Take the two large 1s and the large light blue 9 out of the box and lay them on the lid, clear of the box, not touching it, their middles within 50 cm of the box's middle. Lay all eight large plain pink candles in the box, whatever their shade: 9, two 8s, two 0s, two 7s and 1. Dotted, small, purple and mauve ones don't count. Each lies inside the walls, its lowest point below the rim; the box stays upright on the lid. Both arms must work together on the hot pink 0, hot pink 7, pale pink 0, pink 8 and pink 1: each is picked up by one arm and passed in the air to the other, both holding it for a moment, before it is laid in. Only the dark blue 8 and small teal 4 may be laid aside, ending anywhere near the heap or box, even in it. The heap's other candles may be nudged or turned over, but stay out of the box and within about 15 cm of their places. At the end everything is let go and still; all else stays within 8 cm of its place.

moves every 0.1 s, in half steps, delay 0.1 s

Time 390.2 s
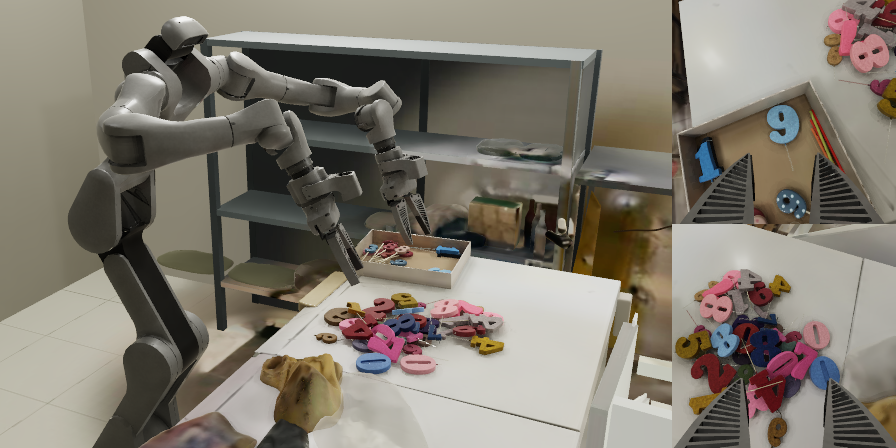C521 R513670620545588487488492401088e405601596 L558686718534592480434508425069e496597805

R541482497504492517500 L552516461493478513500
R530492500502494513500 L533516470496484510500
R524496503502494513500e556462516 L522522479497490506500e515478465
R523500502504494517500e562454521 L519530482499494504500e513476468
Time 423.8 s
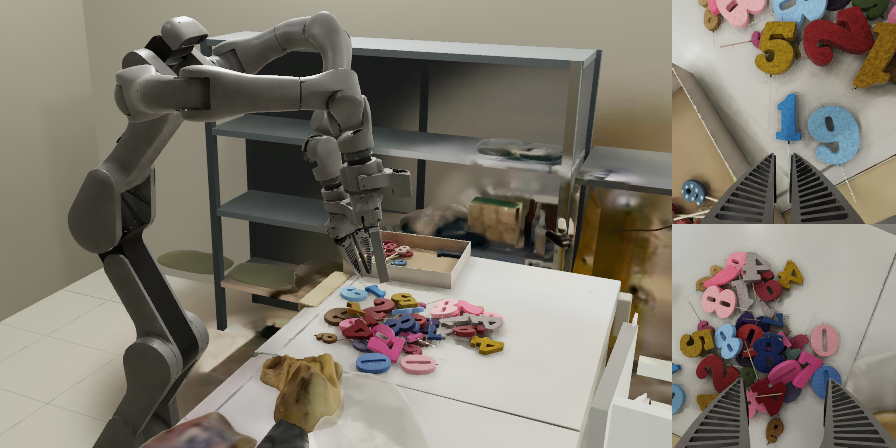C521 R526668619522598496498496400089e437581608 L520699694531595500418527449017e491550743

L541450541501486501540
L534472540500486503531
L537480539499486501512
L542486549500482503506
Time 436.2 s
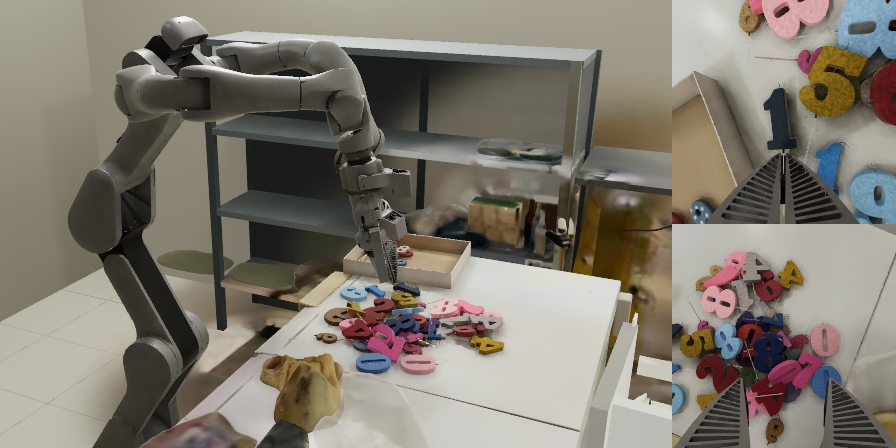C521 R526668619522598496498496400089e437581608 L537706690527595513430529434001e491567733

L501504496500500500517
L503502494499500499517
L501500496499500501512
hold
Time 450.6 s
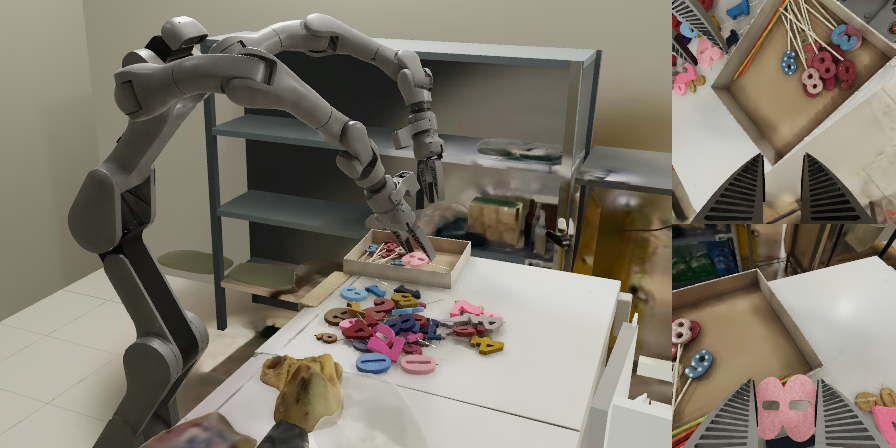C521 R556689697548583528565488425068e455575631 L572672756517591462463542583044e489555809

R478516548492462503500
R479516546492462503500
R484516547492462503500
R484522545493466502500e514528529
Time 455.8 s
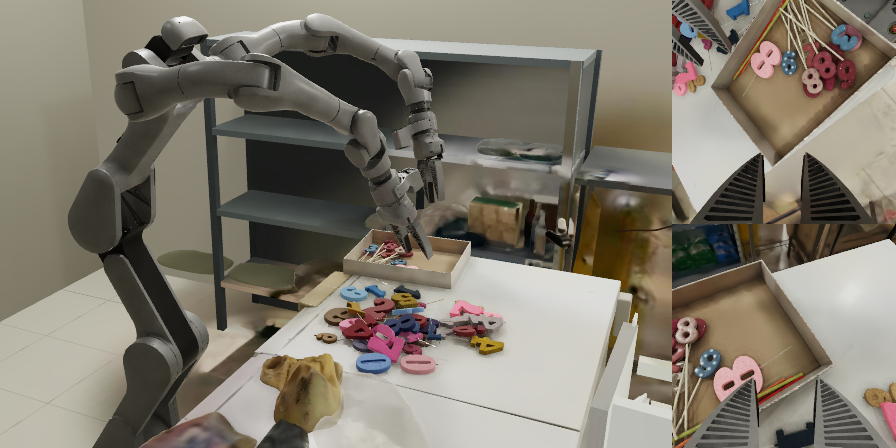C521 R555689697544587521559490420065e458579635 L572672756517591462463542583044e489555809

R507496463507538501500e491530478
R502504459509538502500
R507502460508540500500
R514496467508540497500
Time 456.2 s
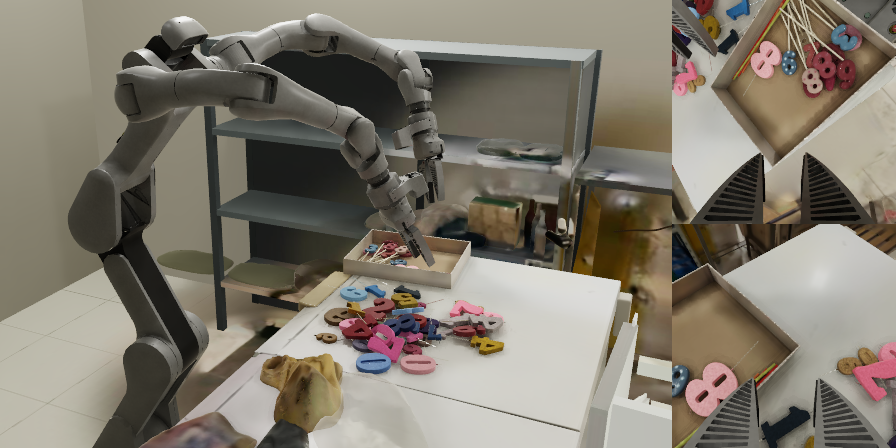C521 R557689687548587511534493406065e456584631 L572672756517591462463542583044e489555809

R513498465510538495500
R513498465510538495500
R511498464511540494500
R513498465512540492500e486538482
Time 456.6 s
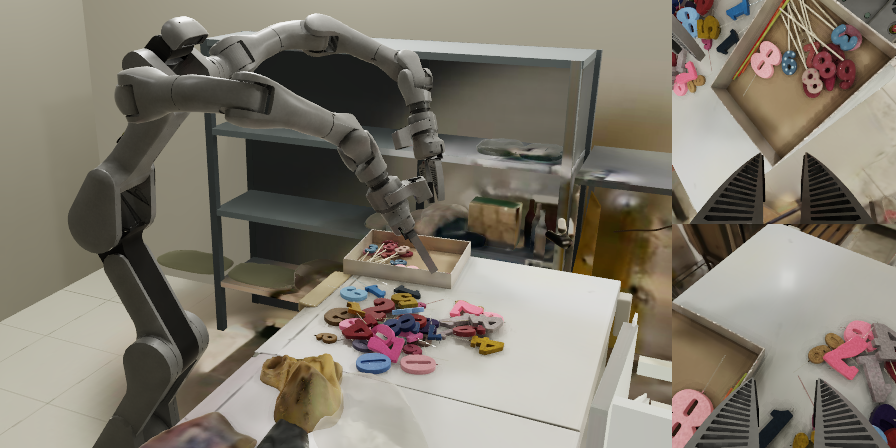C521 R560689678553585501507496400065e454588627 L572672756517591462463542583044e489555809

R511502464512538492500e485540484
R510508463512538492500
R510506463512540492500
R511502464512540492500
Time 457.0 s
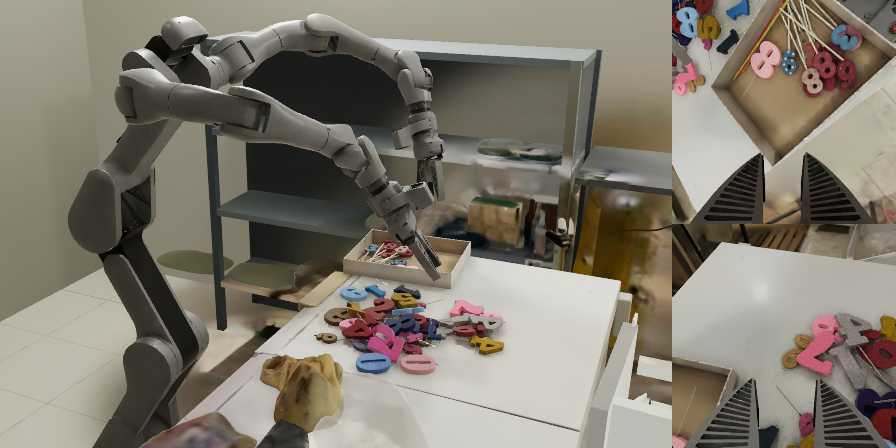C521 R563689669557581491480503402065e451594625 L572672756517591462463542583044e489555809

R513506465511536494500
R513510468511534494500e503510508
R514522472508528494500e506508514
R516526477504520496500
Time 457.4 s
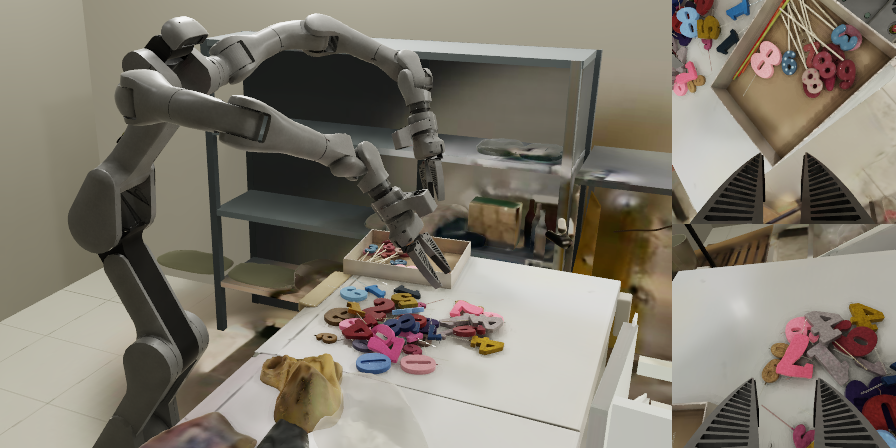C521 R565691661558580482457511410065e451599625 L572672756517591462463542583044e489555809

R512522490504512496500
R506526497503506500500
R506526497e509496511
R504524498e509490511
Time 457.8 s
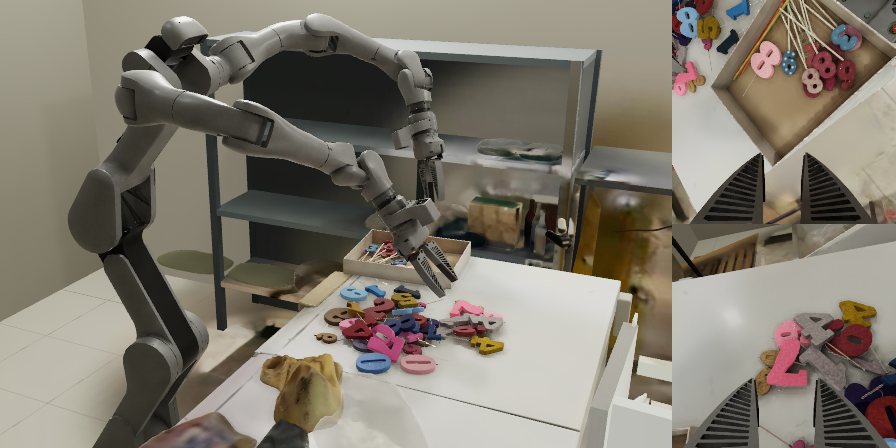C521 R568696658558579479450513414065e452601628 L572672756517591462463542583044e489555809

R510508501
R511504502
R506510500503502500500
R500516500
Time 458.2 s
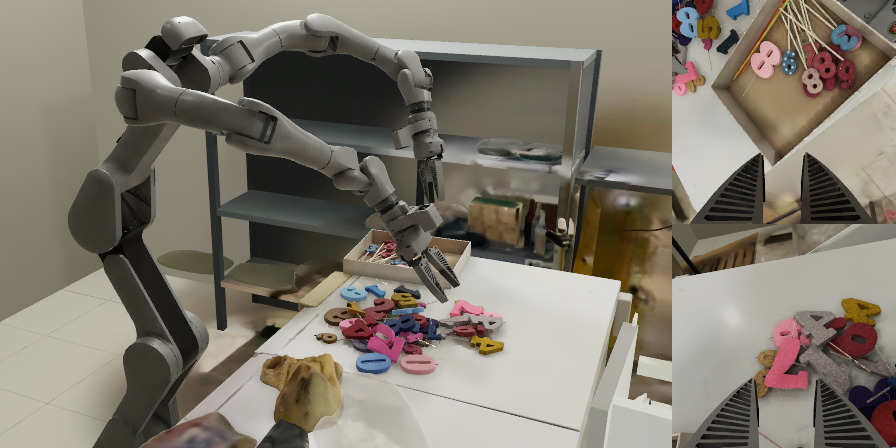C521 R570698658558578479451514414065e453600629 L572672756517591462463542583044e489555809

R500516500e506492508
R499514501e507488510
R507496501
R506494503
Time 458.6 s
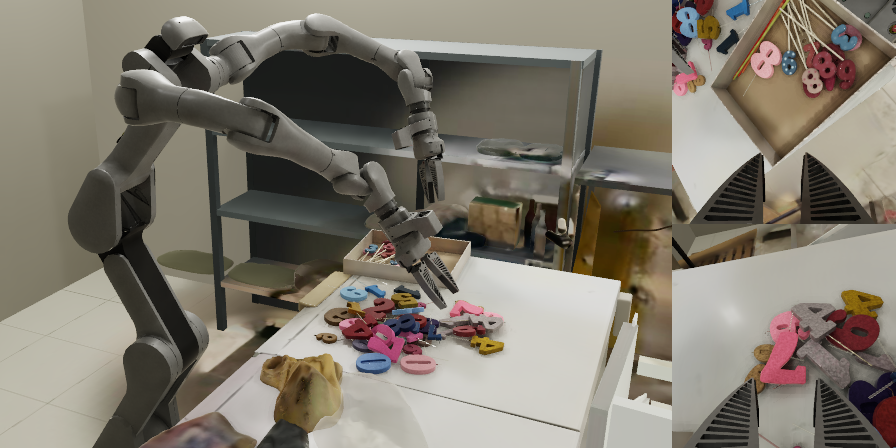C521 R569701657558579479450514414065e454600630 L572672756517591462463542583044e489555809

hold
hold
hold
hold
hold
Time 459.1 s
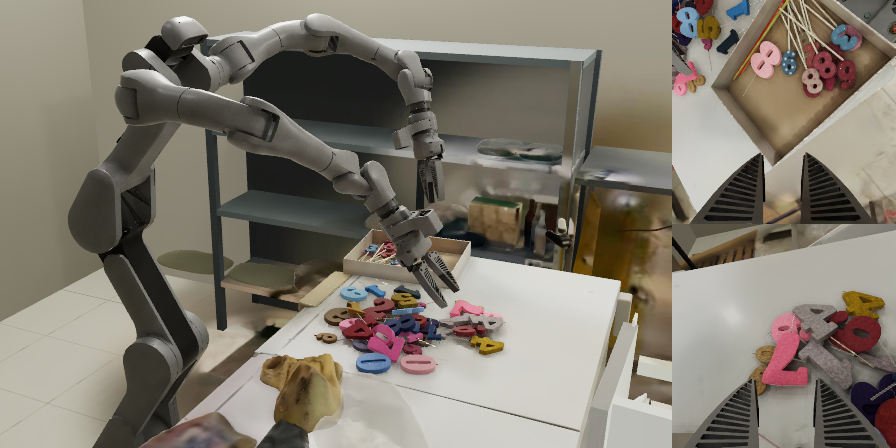C521 R569701658558579479450514414065e454600631 L572672756517591462463542583044e489555809

hold
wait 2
R504502498
R508506497
R507510498
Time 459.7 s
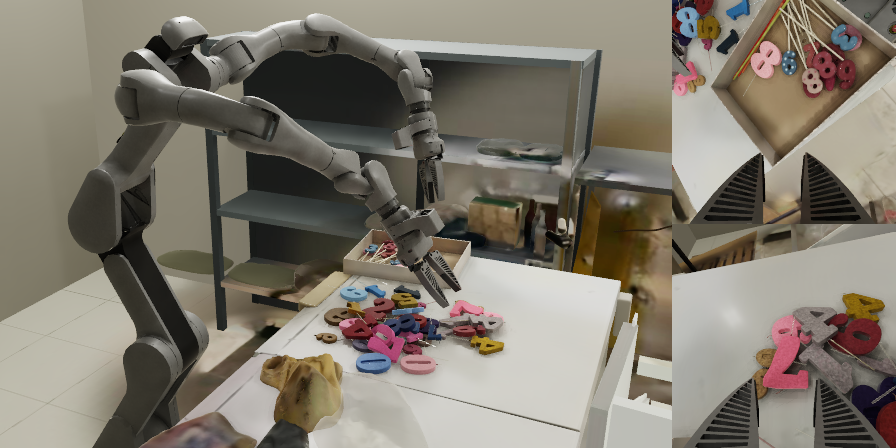C521 R571700657558578479450515415065e454600631 L572672756517591462463542583044e489555809

R500516503
R499516504
R500518503
R499518501e506498511
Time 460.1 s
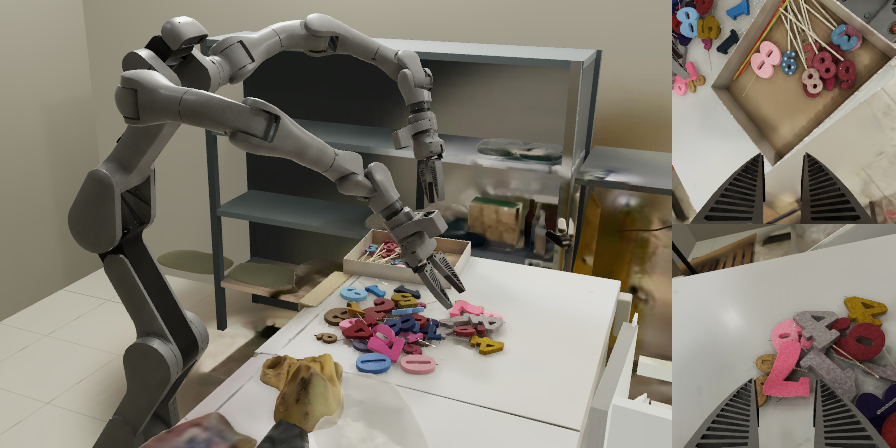C521 R573701656559578479450515415065e455601632 L572672756517591462463542583044e489555809

R497516503e506494508
R506504503
R507504501
R503512500
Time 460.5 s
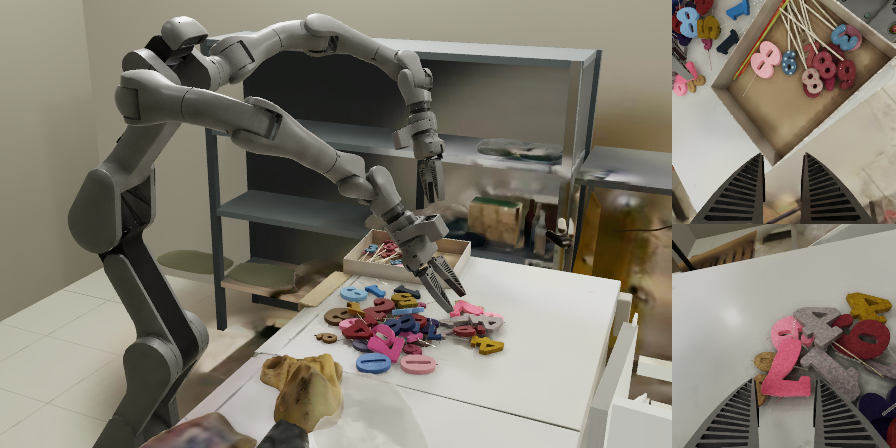C521 R573703656558578479450515415065e456601634 L572672756517591462463542583044e489555809

R497514503
R497516503
R500518503
R500520503
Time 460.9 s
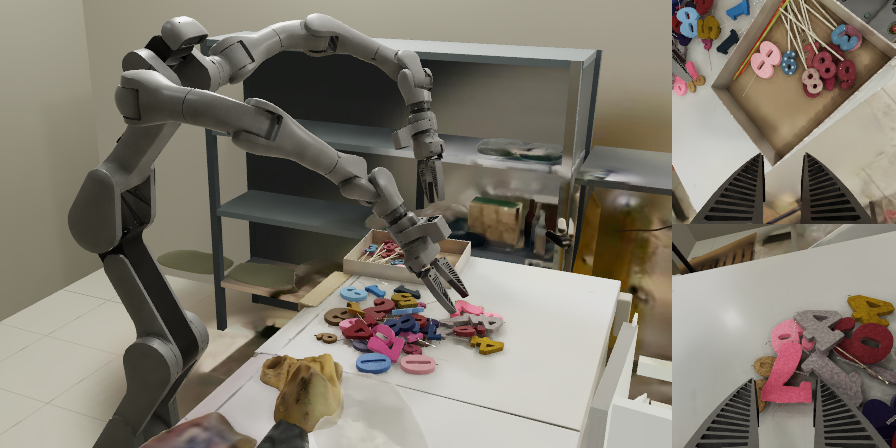C521 R575704655559578479450515415065e456602635 L572672756517591462463542583044e489555809

R497516503
R493512505500500503495
R492510503499500501495
R492510503499500501492
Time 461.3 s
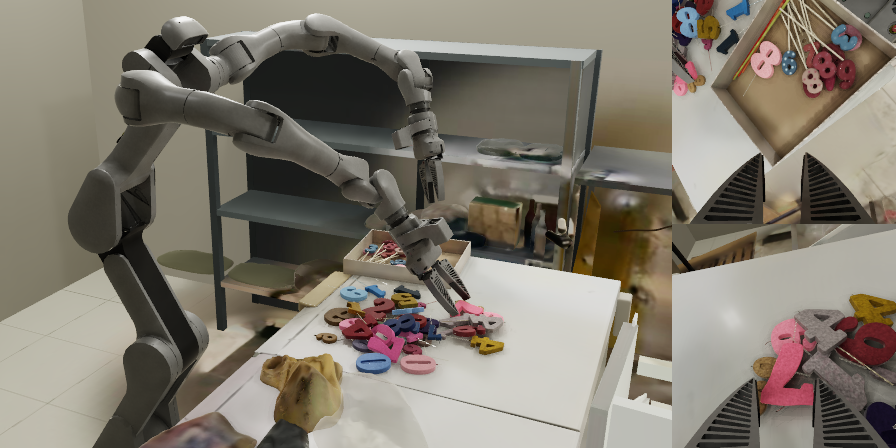C521 R576705655559578479449515415061e456603636 L572672756517591462463542583044e489555809

R493508502501500501492
R494508503501500501492
R494506503500498503492
R495506506499498501495
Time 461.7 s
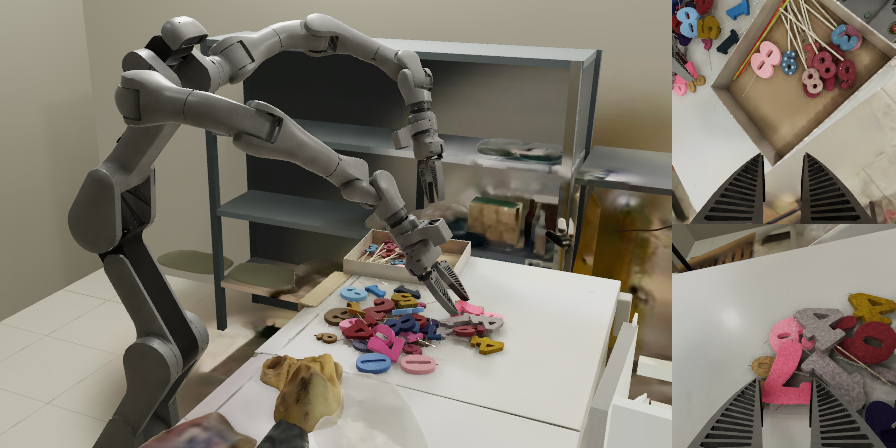C521 R575706655559578479449515415055e456603636 L572672756517591462463542583044e489555809

R495506506499500501495
R493506505501500501506
R494506503
R494506503
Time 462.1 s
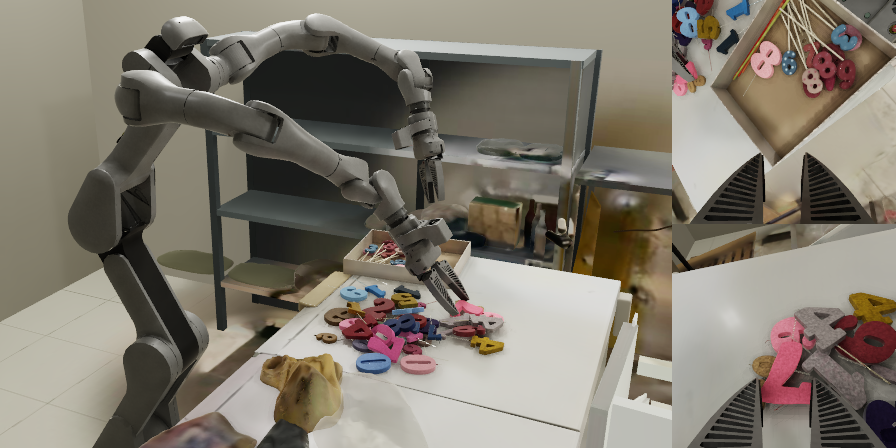C521 R575706655559578479449515415055e456603636 L572672756517591462463542583044e489555809

R495506506
R495506506
R495506506
R495506506
R495506506
R494506503
R494494503
R496480504
R496454504
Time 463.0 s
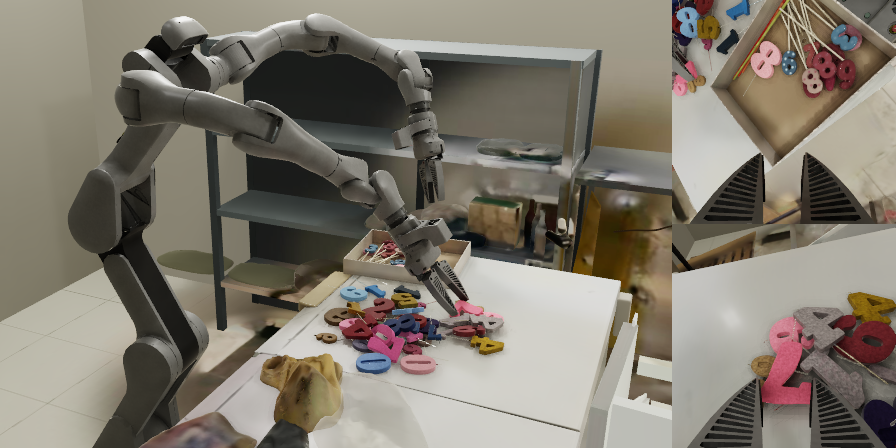C521 R575706655558579479449515415055e456602635 L572672756517591462463542583044e489555809

R503430503
R506418503
R506416503
R504444504
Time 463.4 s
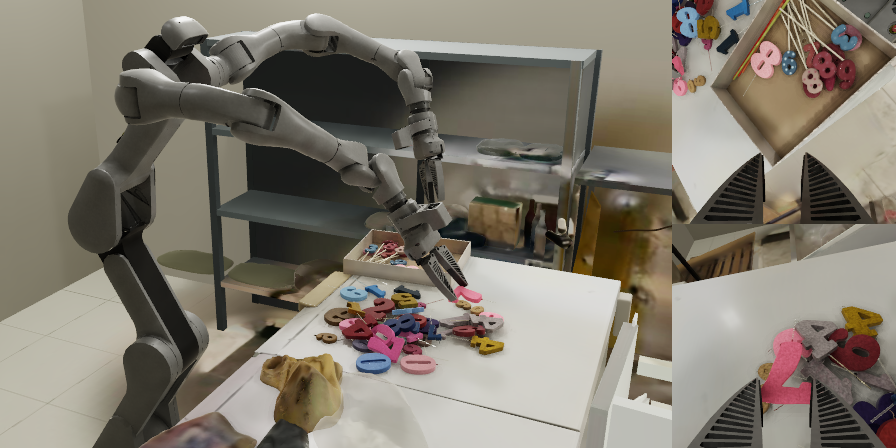C521 R574694655558579479449514415055e456596632 L572672756517591462463542583044e489555809

R506474503
R502492504
R502494504
R502494504
R502494504
R502494504
R502494504
R502494504
R502494504
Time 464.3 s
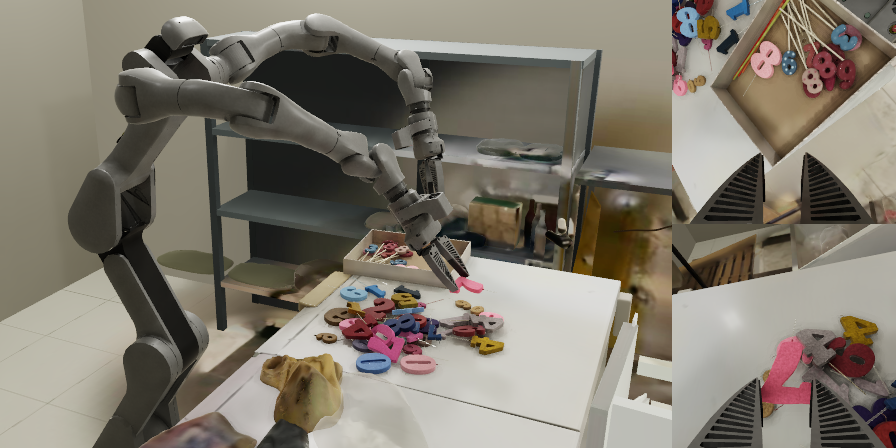C521 R574690655558579479449515415055e456592631 L572672756517591462463542583044e489555809

R503496503
R501498501
hold
hold
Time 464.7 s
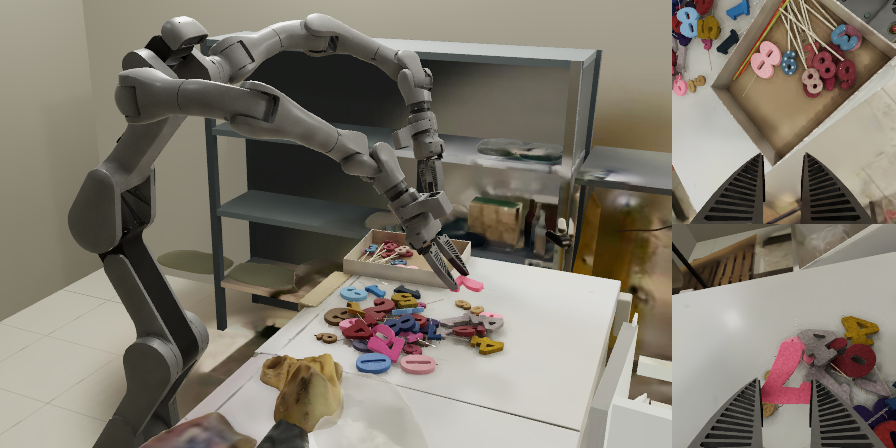C521 R574689656558579479449515415055e456592631 L572672756517591462463542583044e489555809

R497500527496484499500
R493500556493470499500
R487504564492462500500
R487506561492462500500
R487506561490462499500
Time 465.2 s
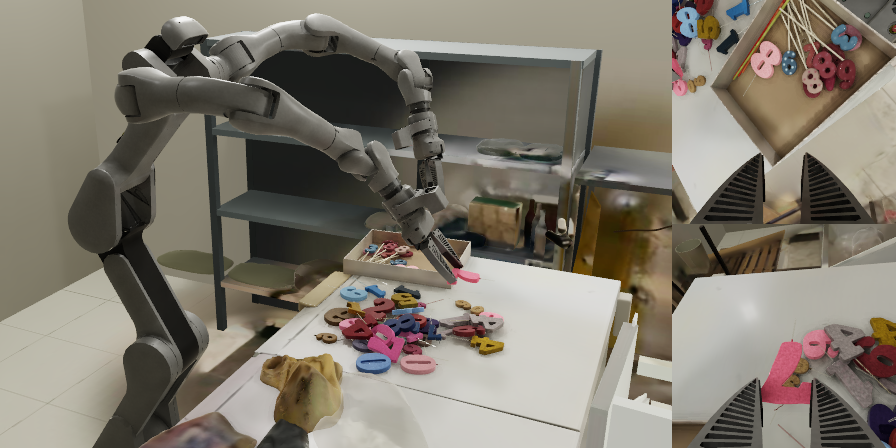C521 R573689667561578489467512406055e456590630 L572672756517591462463542583044e489555809

R486506563491462498500
R486508566493462499500e499500499
R486508563492462500500e501504501
R486510566492464500500
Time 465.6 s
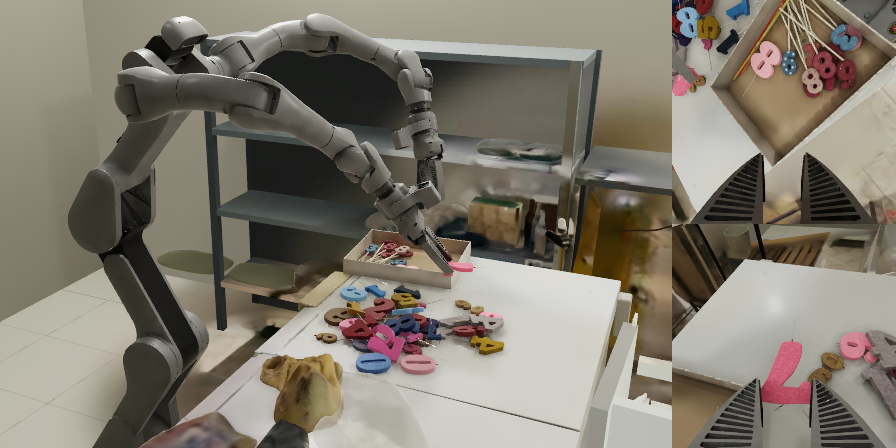C521 R571689680564577501493507401055e456587630 L572672756517591462463542583044e489555809

R486512569493464499500
R486512569493462499500
R486514560490462499500
R487514559490462499500
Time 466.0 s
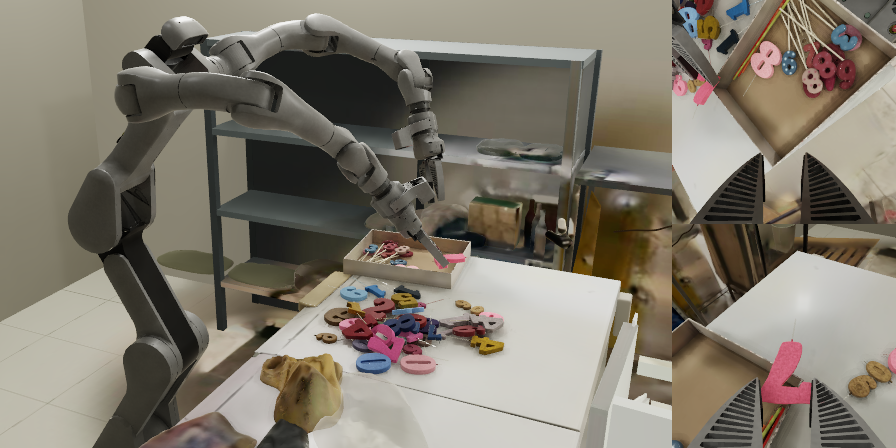C521 R568691695562577514519503402055e457587633 L572672756517591462463542583044e489555809

R488514560490464499500e508512518
R488516557490464499500e508516521
R483518566494464500500
R484524559494468500500
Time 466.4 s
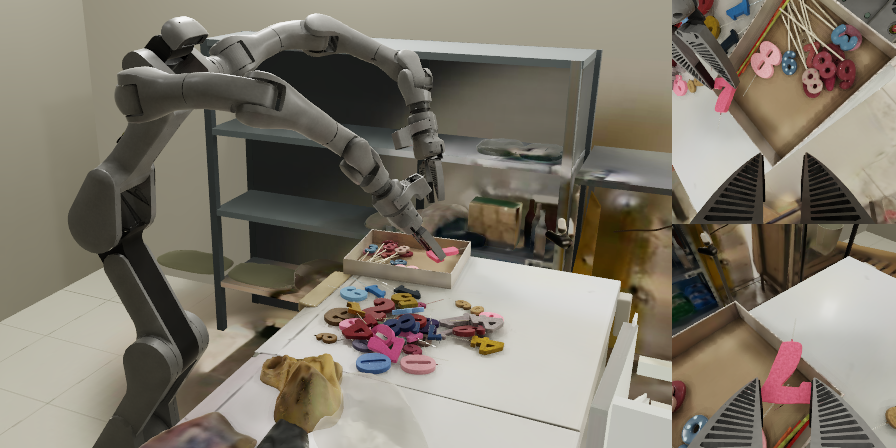C521 R566692708558577526543497410055e459588637 L572672756517591462463542583044e489555809

R488530546492472500500
R491528522494482500500
R493530513496488502500
R495536509496490502500
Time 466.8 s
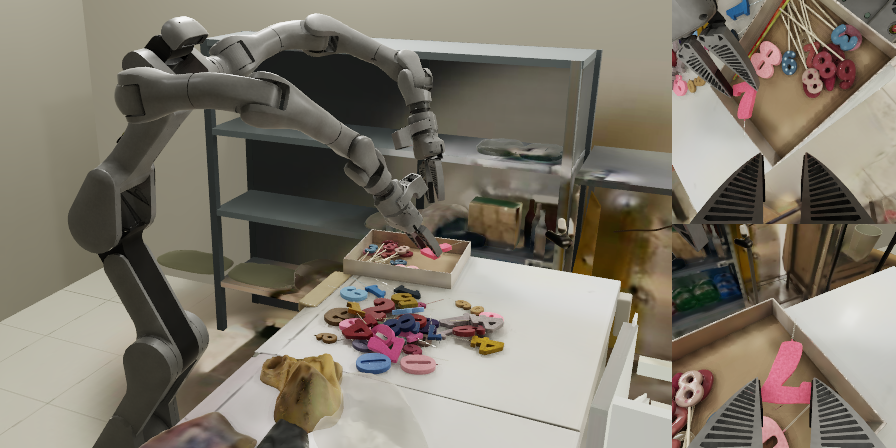C521 R565695717554578533557495418055e461589641 L572672756517591462463542583044e489555809

R493534510496490499500
R492534503497494500500
R497528500
R500526497
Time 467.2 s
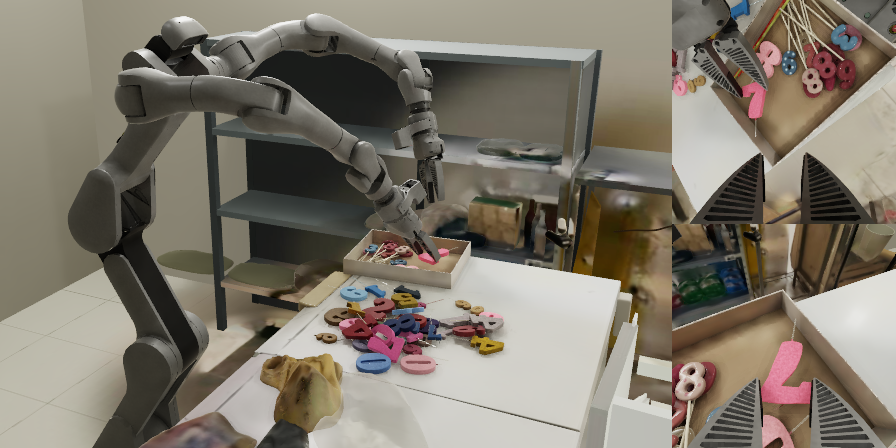C521 R564700719552578534561494421055e461592644 L572672756517591462463542583044e489555809

R498524496
R497522497
R500520497
R500520497e497522500
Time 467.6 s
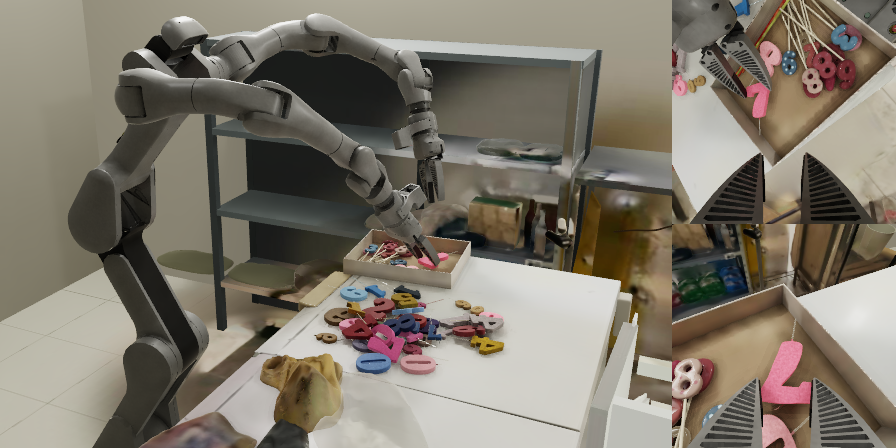C521 R564702719552578534561495421055e461594644 L572672756517591462463542583044e489555809

R498518496e496520499
R497512497500498500514
R500506494497498500511
R500504497499500499506
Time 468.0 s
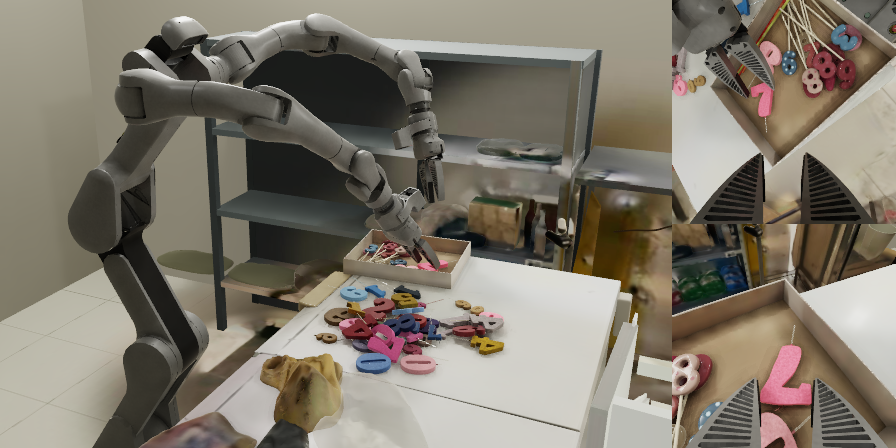C521 R564705719552578534561494421062e461597644 L572672756517591462463542583044e489555809

R500504497
hold
hold
hold
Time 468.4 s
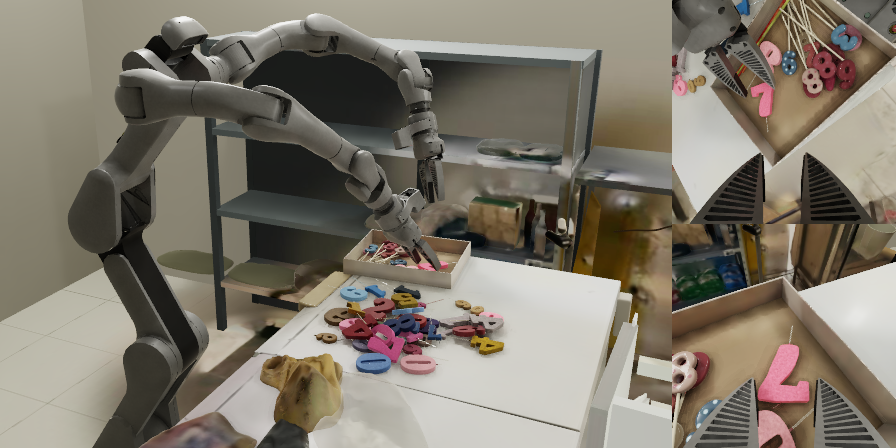C521 R564705718552579534561494421065e461597644 L572672756517591462463542583044e489555809

hold
hold
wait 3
R500484500
R500466500
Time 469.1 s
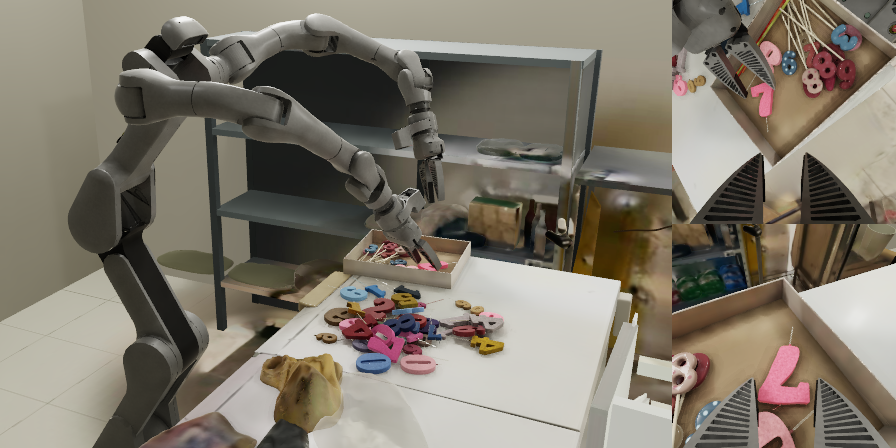C521 R564705719552578534561493421065e461596644 L572672756517591462463542583044e489555809

R505436494500502500509
R507420487500506500509
R517438458500516497506
R521464435501524496500e486496462
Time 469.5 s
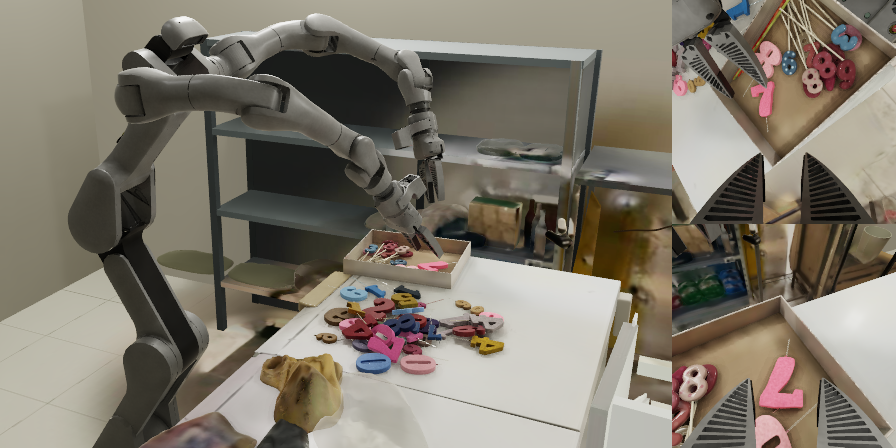C521 R564694717554578533559493420073e460590641 L572672756517591462463542583044e489555809

R519482438501522496500e486510465
R514494434501524499500
R517496431501526499500
R521490435503526497500
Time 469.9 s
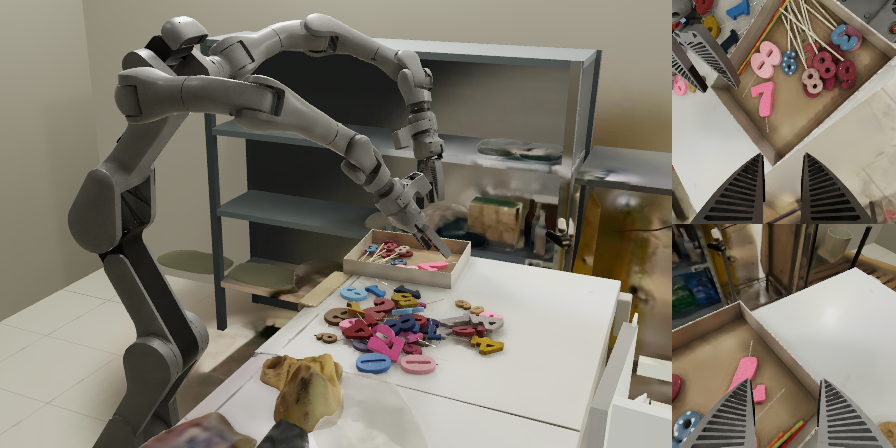C521 R569690704561576523545491411074e458590635 L572672756517591462463542583044e489555809

R521492435504526496500
R523492434504528493500e485526475
R520494437503528494500e485530478
R517502434504526496500
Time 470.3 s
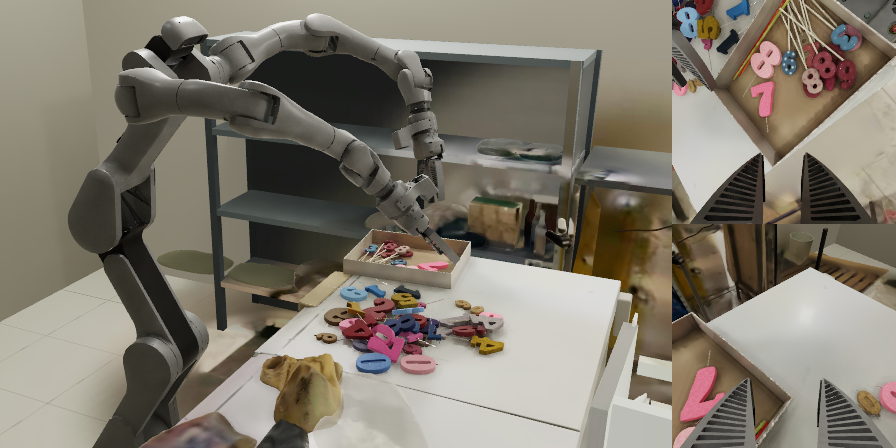C521 R574688690567573512527491404074e455593630 L572672756517591462463542583044e489555809

R520502431505526494500
R520500434505526494500
R518500435505526491500
R521502433505526491500
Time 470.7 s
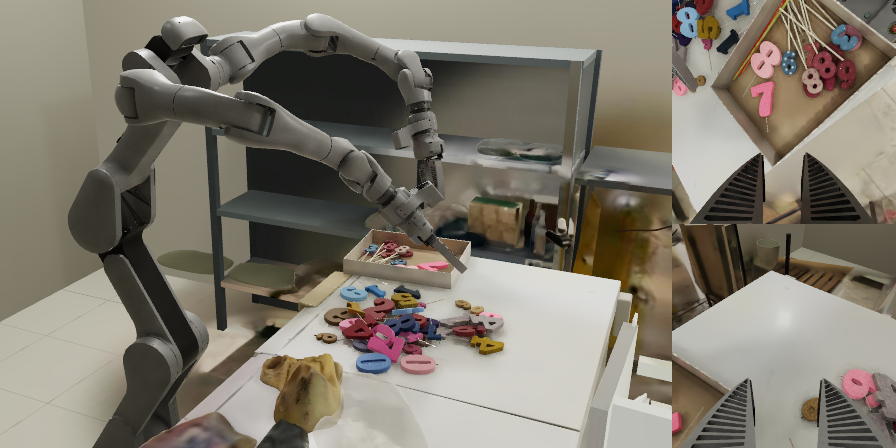C521 R578688676572569501510492401074e453597628 L572672756517591462463542583044e489555809

R520504434505526491500e484540491
R522504431505526491500e484544494
R518512424505526491500
R518510427504524490500
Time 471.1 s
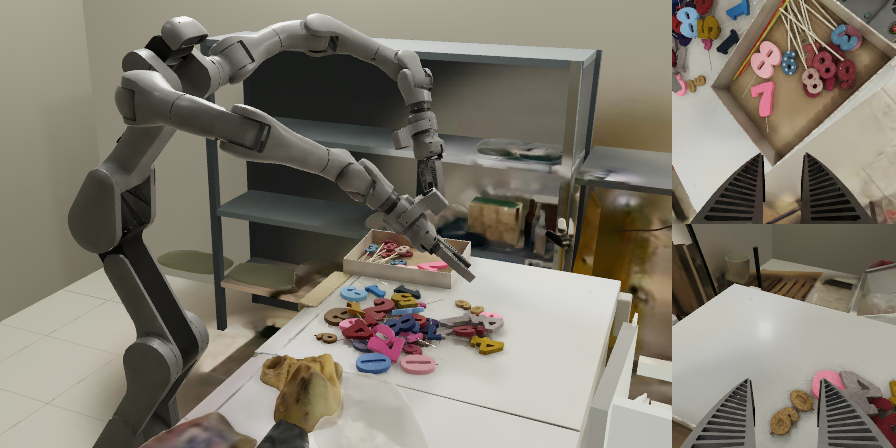C521 R582688663576565491492495400074e450604626 L572672756517591462463542583044e489555809

R523510437504522490500
R522516447504520493500
R519516458503516494500
R512510473501510496500
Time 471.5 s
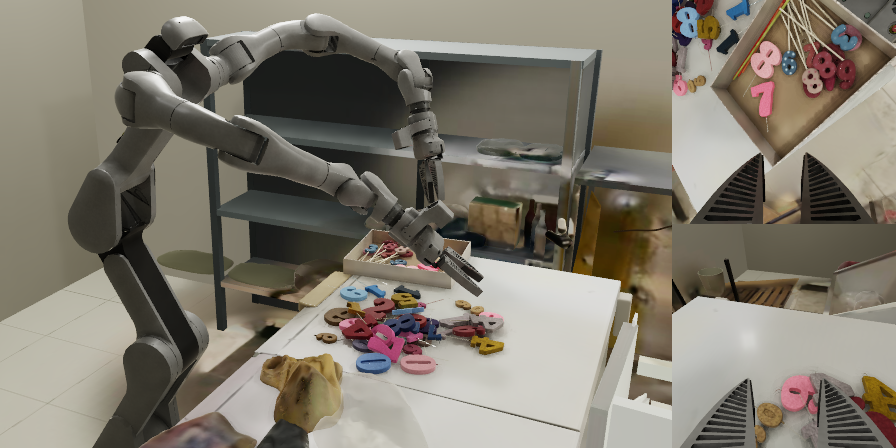C521 R586691651577560481478498403074e449610627 L572672756517591462463542583044e489555809

R509512484501506496500
R511514491
R510518495
R508514497
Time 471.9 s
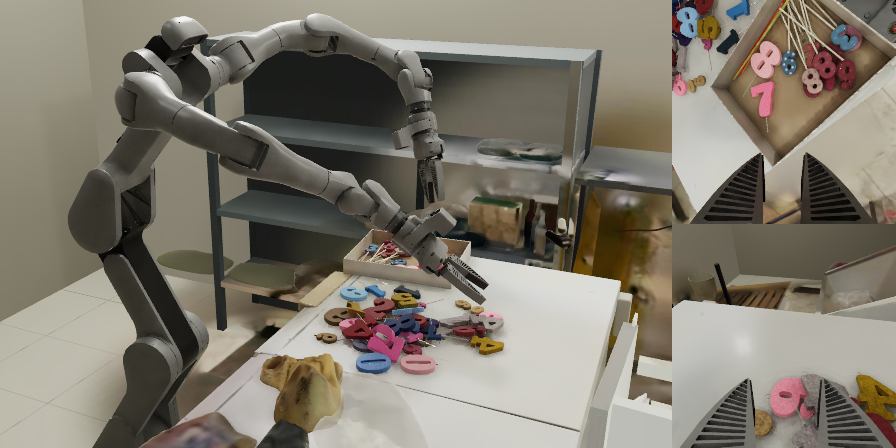C521 R588694648578559478474499404074e449613630 L572672756517591462463542583044e489555809

R507512495
R506510497500502500500
R506510497
R507510498
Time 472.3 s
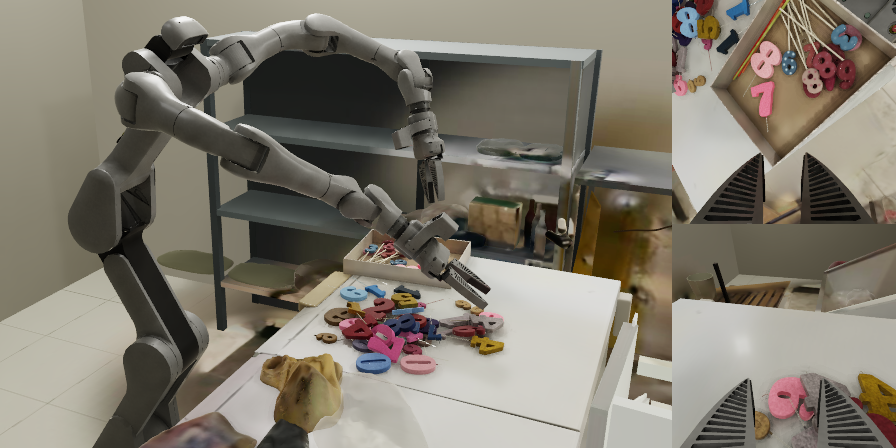C521 R589696647578559478473499404074e449615631 L572672756517591462463542583044e489555809

R506510497
R503506500
hold
hold
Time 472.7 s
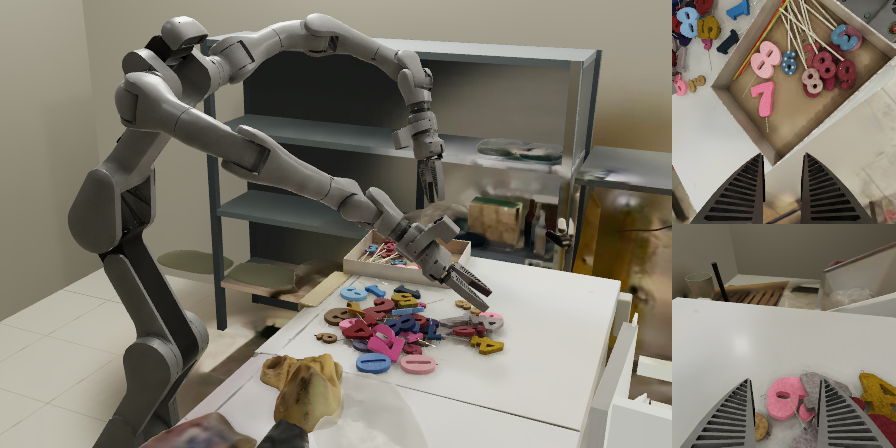C521 R589698646578559477473499404074e450616633 L572672756517591462463542583044e489555809

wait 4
R503504500501502499495
R507506501501502499495
R510506504500500500492
R509504505500500500492
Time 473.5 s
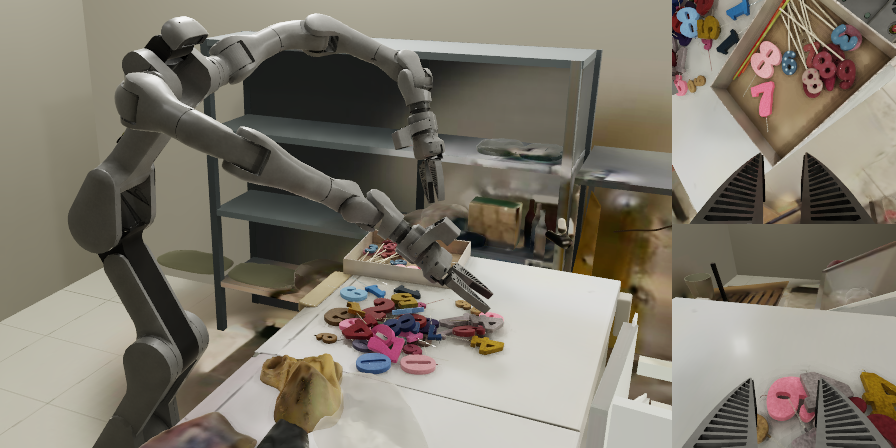C521 R590699646578558477472499404068e450617634 L572672756517591462463542583044e489555809

R506508505501500501492
R506510505501500501492
R506510503501500501492
R503510503501500501492
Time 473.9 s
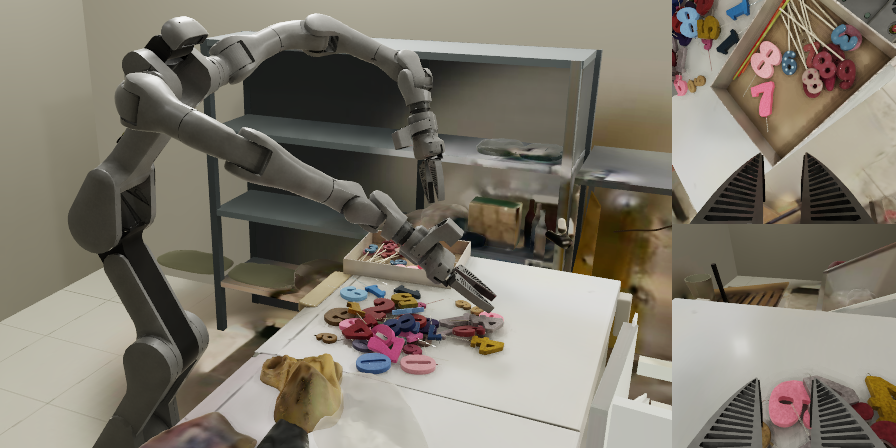C521 R592700647578558477472499404054e451618637 L572672756517591462463542583044e489555809

R503512503501500501492
R503512503501500501492
R504514501501500501492
R501510501500500500492
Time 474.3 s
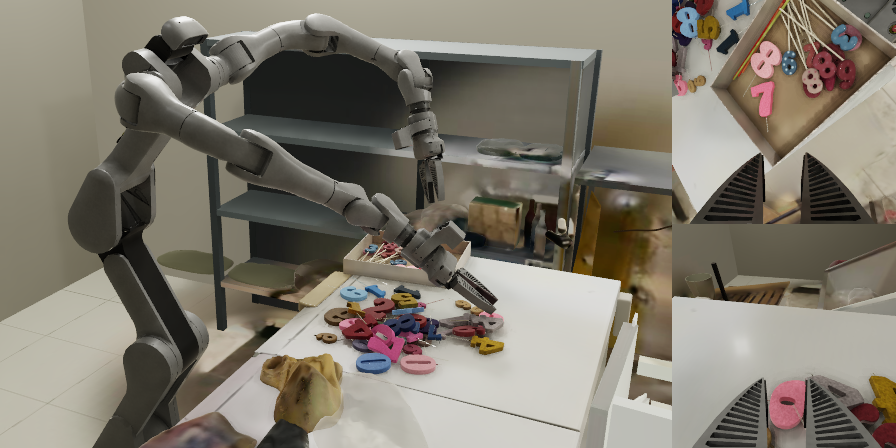C521 R593701647578558478473499404041e451619639 L572672756517591462463542583044e489555809

R501512501500502500492
R503512500500500500492
R506510500501500501492
R503508500500500500492
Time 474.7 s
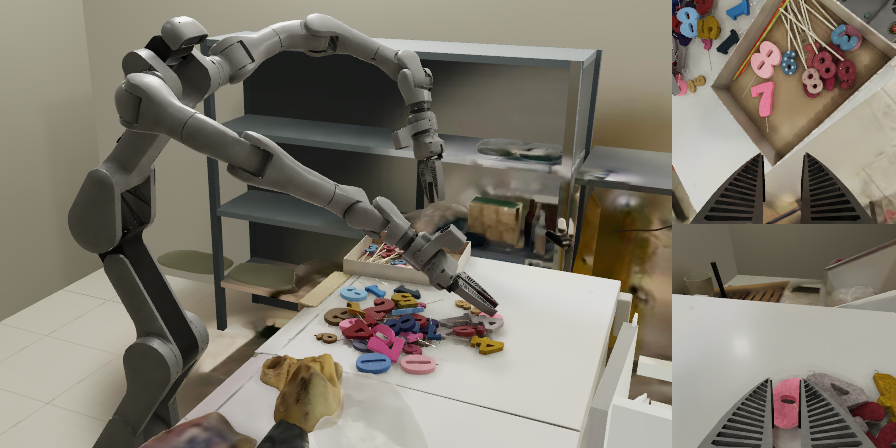C521 R594703646578558477473500404028e451621641 L572672756517591462463542583044e489555809

R497506497500500500513
R495504493501500501516
R498500493500500500509
R500498492500500500521
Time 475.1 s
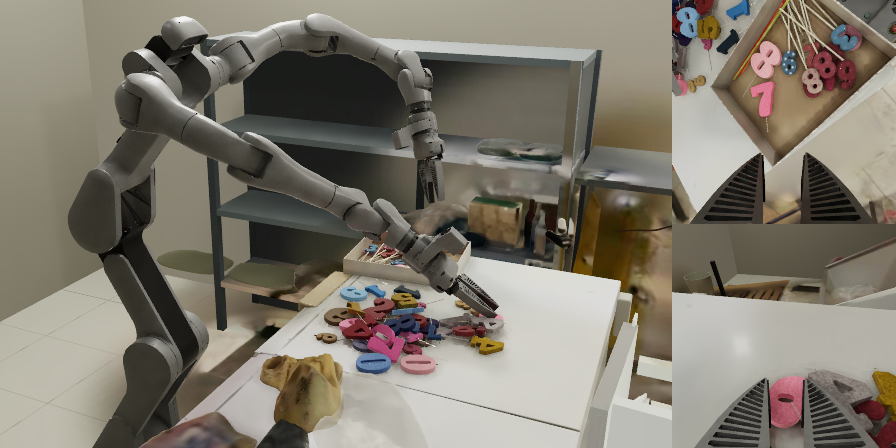C521 R594705646578558478472500404037e451621641 L572672756517591462463542583044e489555809

R498498490500500500520
R497498492500500500511
R498496493500500500521
R500494489500500500520
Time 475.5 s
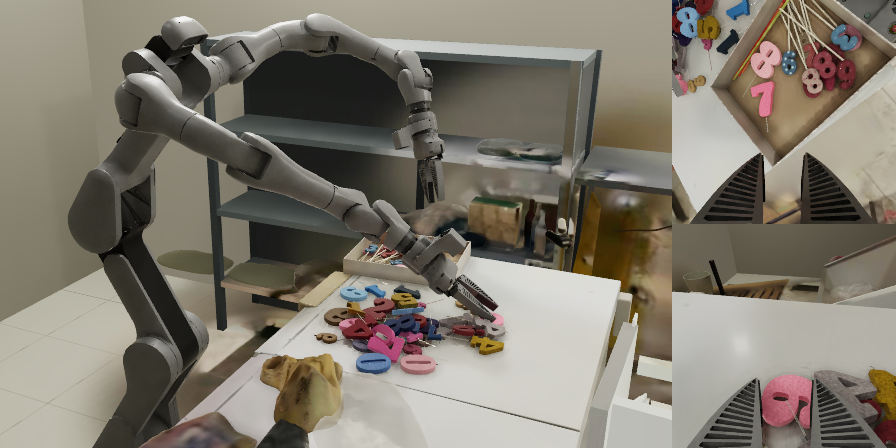C521 R593705644578559478472500404061e450621640 L572672756517591462463542583044e489555809

R500494489499500499511
R500496494
R501496499
hold
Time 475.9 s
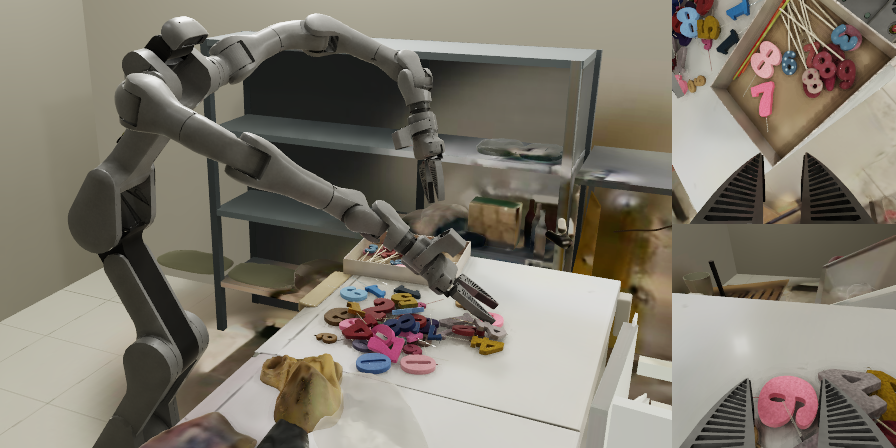C521 R593705643578559478472500404075e450621639 L572672756517591462463542583044e489555809

hold
R500498497
R500498497
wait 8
R497502500
R493504502
